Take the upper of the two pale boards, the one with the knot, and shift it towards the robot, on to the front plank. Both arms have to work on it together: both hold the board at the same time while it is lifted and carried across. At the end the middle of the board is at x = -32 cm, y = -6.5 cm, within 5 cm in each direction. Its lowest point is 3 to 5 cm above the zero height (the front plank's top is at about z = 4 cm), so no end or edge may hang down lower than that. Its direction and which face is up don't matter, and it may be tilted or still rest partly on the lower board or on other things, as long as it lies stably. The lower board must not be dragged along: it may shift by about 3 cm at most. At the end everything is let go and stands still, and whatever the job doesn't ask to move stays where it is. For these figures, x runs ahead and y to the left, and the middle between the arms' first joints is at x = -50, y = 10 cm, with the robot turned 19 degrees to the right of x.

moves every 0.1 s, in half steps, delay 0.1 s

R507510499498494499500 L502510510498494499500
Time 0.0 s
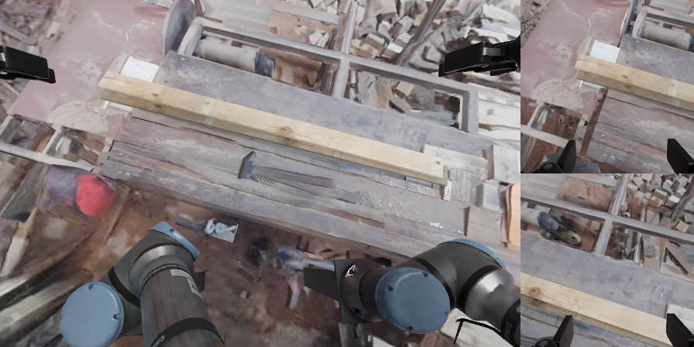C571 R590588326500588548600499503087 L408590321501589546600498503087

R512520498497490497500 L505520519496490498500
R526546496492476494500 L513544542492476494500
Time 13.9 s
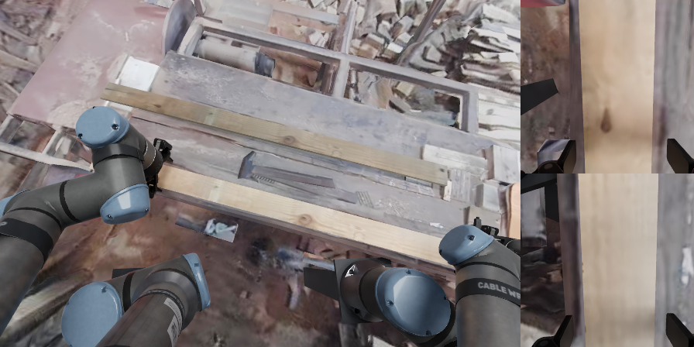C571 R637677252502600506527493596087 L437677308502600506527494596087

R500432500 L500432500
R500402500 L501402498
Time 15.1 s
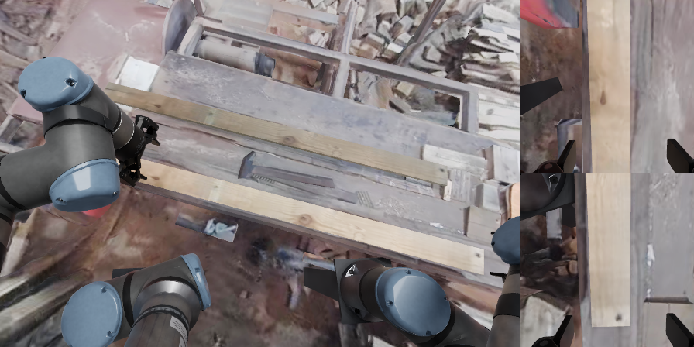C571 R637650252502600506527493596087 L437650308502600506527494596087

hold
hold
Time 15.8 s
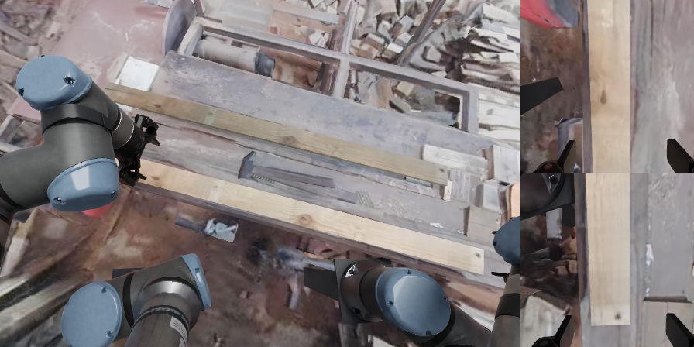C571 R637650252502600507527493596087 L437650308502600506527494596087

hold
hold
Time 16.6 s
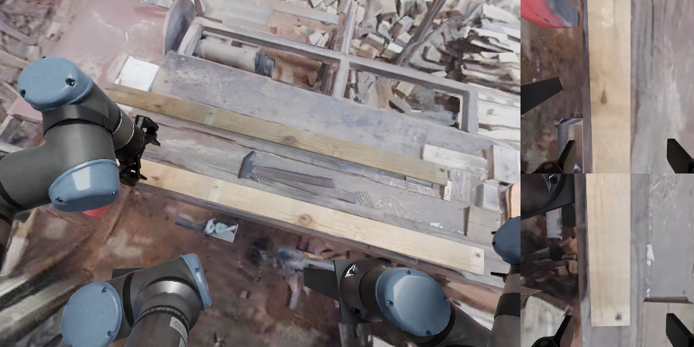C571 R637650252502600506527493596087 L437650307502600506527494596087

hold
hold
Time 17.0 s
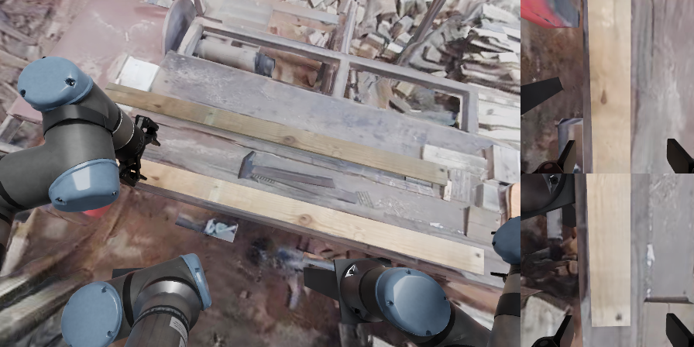C571 R637650252502600506527493596087 L437650307502600505527494596087

hold
hold
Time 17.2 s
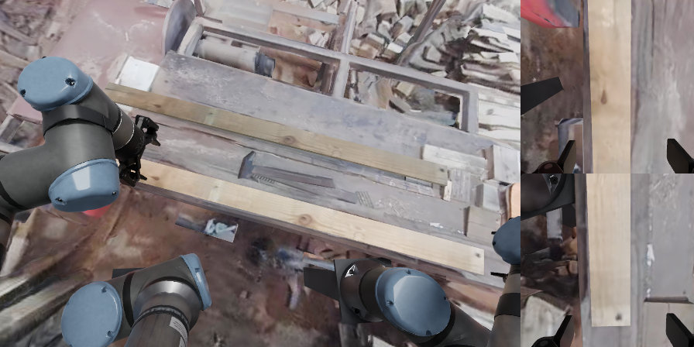C571 R637650252502600506527493596087 L437650307502600506527494596087

done
